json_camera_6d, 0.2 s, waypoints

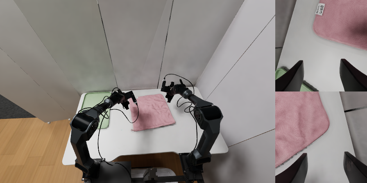R 245 17 953, -10 17 98, 24 -95 19, 50. L -97 67 921, 12 13 98, 43 88 -17, 50. Camera 911, -1 -62 -79
{"right": {"position": [0.245, 0.017, 0.953], "rotation": [-0.965, -0.255, -0.055, 0.241, -0.952, 0.187], "gripper": 0.050}, "left": {"position": [-0.097, 0.067, 0.921], "rotation": [0.894, -0.446, -0.049, 0.432, 0.885, -0.174], "gripper": 0.050}}

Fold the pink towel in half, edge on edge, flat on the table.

{"right": {"position": [0.233, 0.010, 0.988], "rotation": [-0.992, -0.108, -0.059, 0.092, -0.969, 0.229], "gripper": 0.050}, "left": {"position": [-0.076, 0.058, 0.955], "rotation": [0.938, -0.345, -0.023, 0.335, 0.925, -0.177], "gripper": 0.050}}
